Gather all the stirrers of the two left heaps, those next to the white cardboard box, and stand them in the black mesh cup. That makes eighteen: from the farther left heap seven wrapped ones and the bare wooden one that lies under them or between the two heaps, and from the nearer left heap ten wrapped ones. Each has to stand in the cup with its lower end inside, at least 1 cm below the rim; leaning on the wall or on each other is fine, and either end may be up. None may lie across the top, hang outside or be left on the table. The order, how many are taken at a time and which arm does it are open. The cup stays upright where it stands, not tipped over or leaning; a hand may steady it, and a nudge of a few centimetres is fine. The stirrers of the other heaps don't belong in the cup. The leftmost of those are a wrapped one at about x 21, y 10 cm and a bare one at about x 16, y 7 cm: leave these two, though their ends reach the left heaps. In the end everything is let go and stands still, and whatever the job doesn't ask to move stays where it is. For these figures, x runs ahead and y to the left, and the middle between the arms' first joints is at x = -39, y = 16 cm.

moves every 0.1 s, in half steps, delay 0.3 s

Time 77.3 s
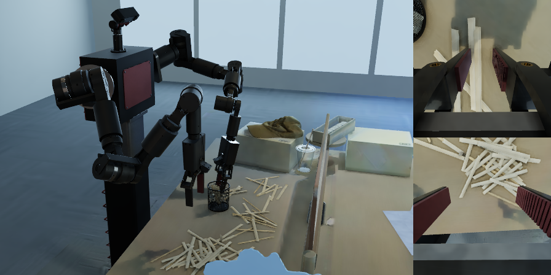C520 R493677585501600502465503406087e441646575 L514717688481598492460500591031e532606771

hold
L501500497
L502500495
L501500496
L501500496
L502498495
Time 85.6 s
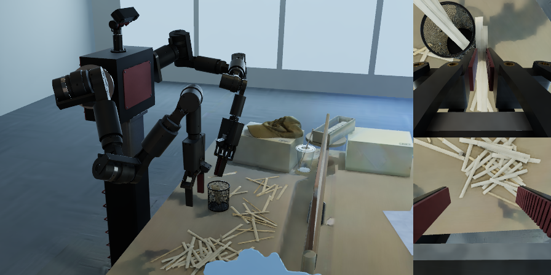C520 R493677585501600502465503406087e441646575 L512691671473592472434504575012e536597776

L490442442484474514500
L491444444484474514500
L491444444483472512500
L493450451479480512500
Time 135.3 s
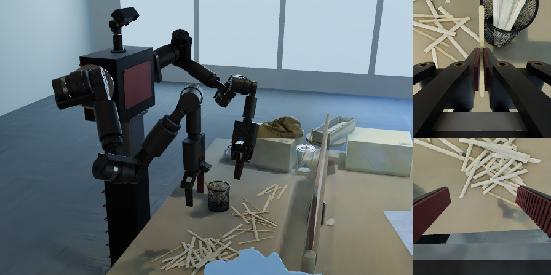C520 R493677585501600502465503406087e441646575 L528691664481589458410501543005e530626780

L440452443473498514500
L443456448473500514500
L456468460478500510500
L469476471484500508500
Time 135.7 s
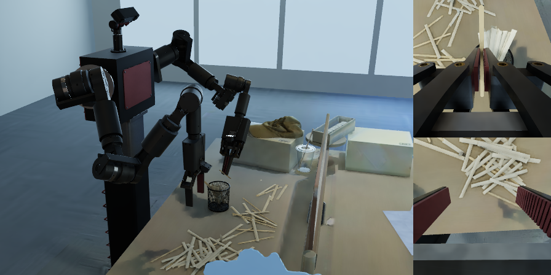C520 R493677585501600502465503406087e441646575 L515680651474576441409501541005e528631782

L485488486491500505500
L497496497
hold
hold
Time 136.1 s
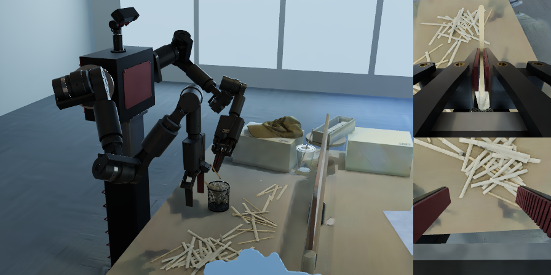C520 R493677585501600502465503406087e441646575 L509675645470567432409500541005e526635784

hold
L501512502498500501500
L502522506494500502500
L502518506
L502520506497500503500
L503526508494500502500
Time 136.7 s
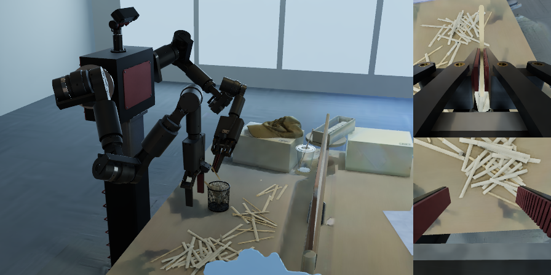C520 R493677585501600502465503406087e441646575 L508676645469565431409501541005e525637785

L502520506
L505524507497498503500
L505522507493500505500
L502518506495500504500
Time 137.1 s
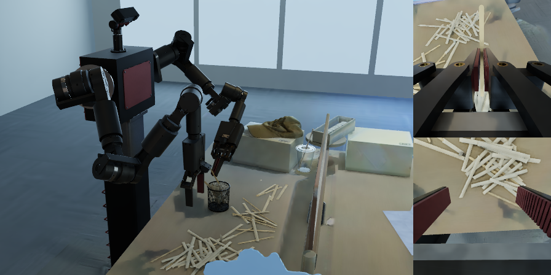C520 R493677585501600502465503406087e441646575 L508681647468563429409500541005e523642789

L503522508495498504500
L503526508492500503500
L503520508495500504500
L505520507
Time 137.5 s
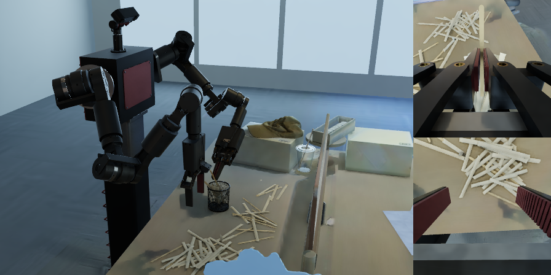C520 R493677585501600502465503406087e441646575 L509684647467558426409501542005e522645792

L505524509
L505516507
L504518511
L505522513
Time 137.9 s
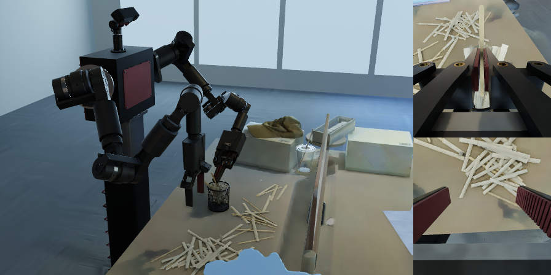C520 R493677585501600502465503406087e441646575 L510689649466556425409501542005e520648795

L505516509
L503506503500500500515
L500500500500500500515
L500500500500500500511
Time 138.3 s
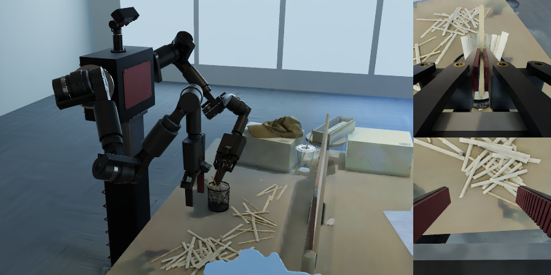C520 R493677585501600502465503406087e441646575 L510693651465556425409500542005e519649797

hold
hold
hold
hold
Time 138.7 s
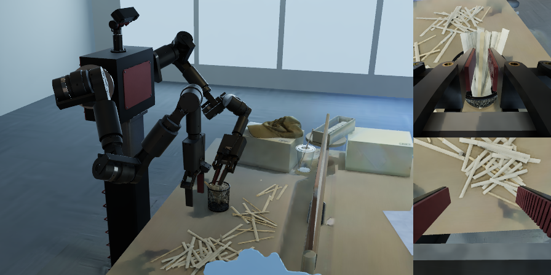C520 R493677585501600502465503406087e441646575 L510693651465556425409500542018e519650797

L504484505504498499500
L507466513509496497500
L521446522514496493532
L533434529518496490532
L557434531521496488523
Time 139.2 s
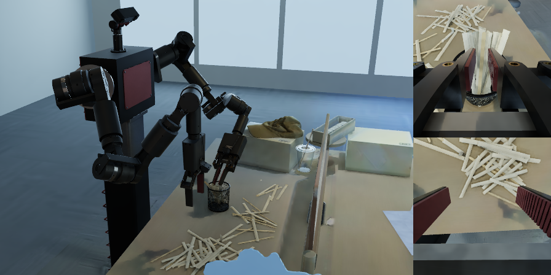C520 R493677585501600502465503406087e441646575 L511691652467558425408498540018e521648797

L577440532523496488506
L585440531521494488500
L583440532522494490500
L576446530520494491500
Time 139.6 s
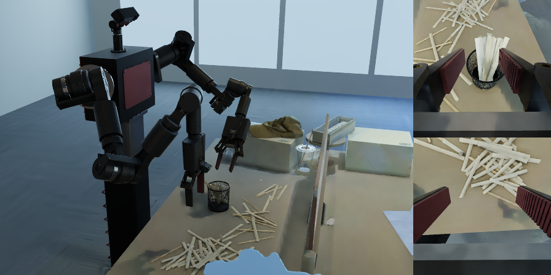C520 R493677585501600502465503406087e441646575 L522677659474572435407499536049e530636794

L571450526518494491500
L553462517514496493500
L536472513511496494500
L517486507505498496500
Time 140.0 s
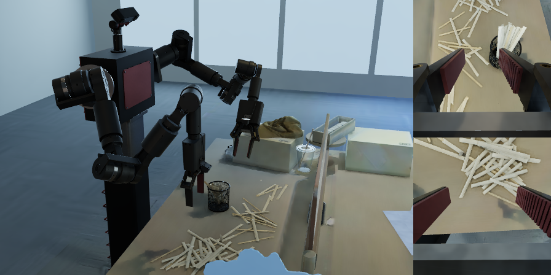C520 R493677585501600502465503406087e441646575 L538667666482582446405499531049e537622788

L504494501
hold
hold
L503510501501500502500e500502500
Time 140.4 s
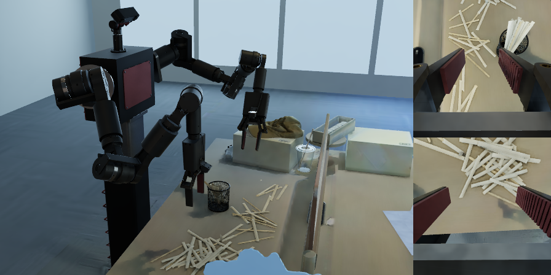C520 R493677585501600502465503406087e441646575 L543662667485585449405501530049e538615786

L509536501501504504500e497504499
L520564502502506506500e497506497
L532592506503504508500e494508496
L544610512503502508500e491510493
L560620519503500508500e490512491
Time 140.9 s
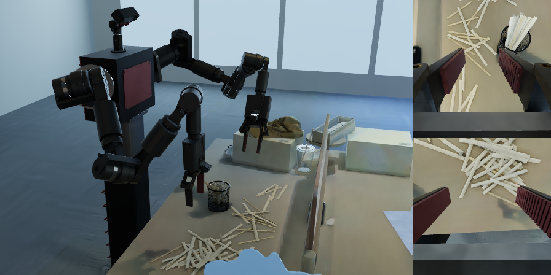C520 R493677585501600502465503406087e441646575 L546669668482585450405499533049e538616785

L571622528501498504500e490512491
L581618537500494500500e490514495
L584608545499492496500e491514499
L578590547500490494500e494512500
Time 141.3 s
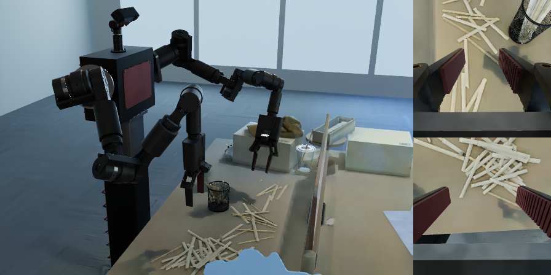C520 R493677585501600502465503406087e441646575 L558693671478585451407496535049e536618784

L563568541500492494500e496510499
L539540527501494496500e495506498
L515516512e497502497
L503502503
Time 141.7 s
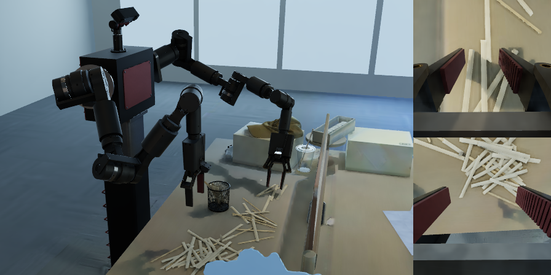C520 R493677585501600502465503406087e441646575 L574712681484585450405500531049e535620784

L500500500
hold
hold
L499500498
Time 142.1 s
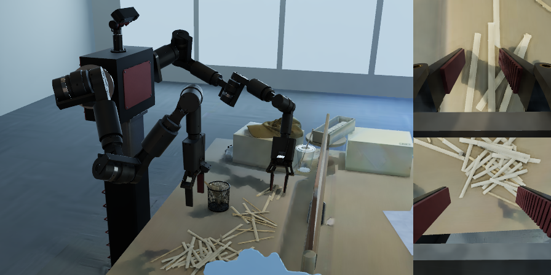C520 R493677585501600502465503406087e441646575 L575715682485585450404500529049e534621784

L499502498
L499504498
L499506498
L499506496
L499502498
L499502498
L499504498
L499506498
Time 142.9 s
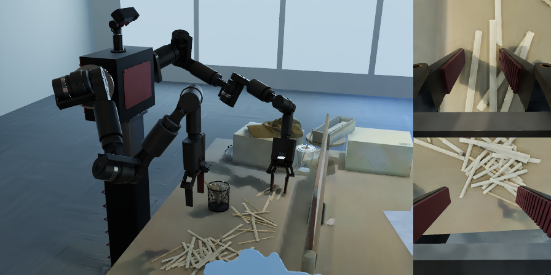C520 R493677585501600502465503406087e441646575 L575716682485586450404500529049e534621783

L500506500
L499504498
L499504498
L500500500
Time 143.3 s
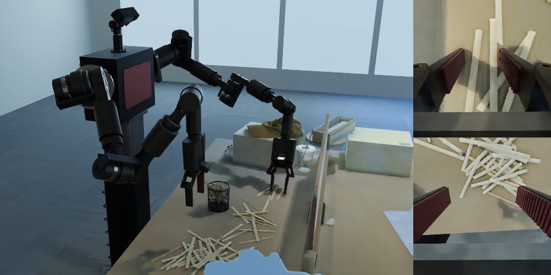C520 R493677585501600502465503406087e441646575 L575717682485586450404501529049e533621782

L500500500
hold
hold
hold
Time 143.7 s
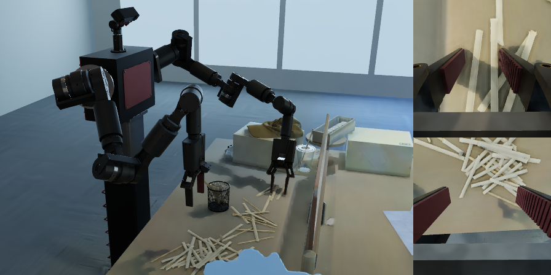C520 R493677585501600502465503406087e441646575 L575717682485585450404501529049e533621781

hold
L500502500500500500495
L500502500500500500495
L500500500500500500495
L500498500500500500492
L500500500500500500492
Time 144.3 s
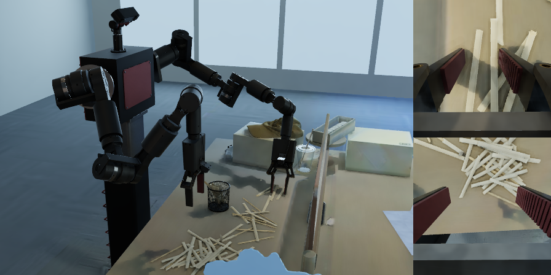C520 R493677585501600502465503406087e441646575 L575717682485585450404501529045e533621781

L500500500500500500492
L500498500500500500492
L500498500500500500495
L500500500500500500492
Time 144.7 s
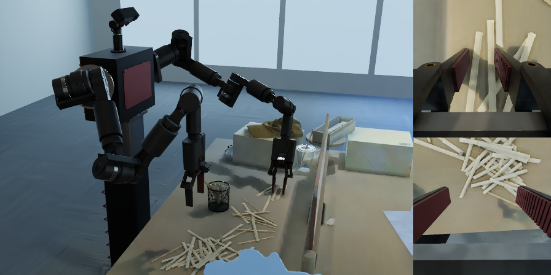C520 R493677585501600502465503406087e441646575 L575717681485585450404501529035e533621781

L500500500500500500492
L500498500500500500495
L500498500500500500492
L500500500500500500492
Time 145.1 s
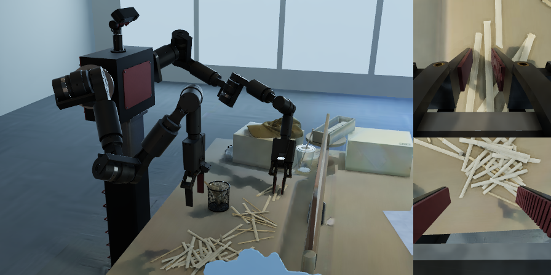C520 R493677585501600502465503406087e441646575 L575717681485585450404500529022e533621781

L500500500500500500492
L500500500500500500495
L500500500500500500495
L500502500500500500495
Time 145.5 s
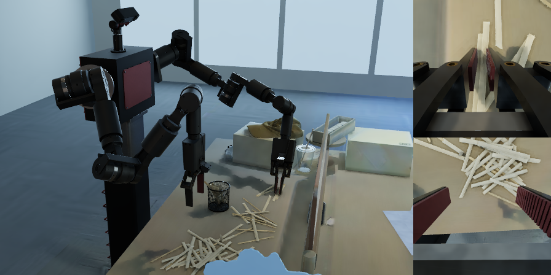C520 R493677585501600502465503406087e441646575 L575717681485585450404501530011e533621781

L500502500500500500495
L500500500500500500495
L500500500500500500495
L500500500500500500495
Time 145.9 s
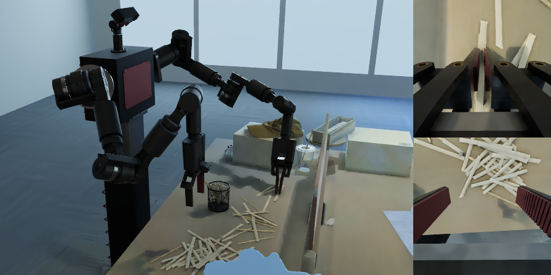C520 R493677585501600502465503406087e441646575 L575717681485585450404501529006e533621781

L500502500500500500506
L500500500500500500516
L500496500500500500516
L503498501500500500513
L501498504
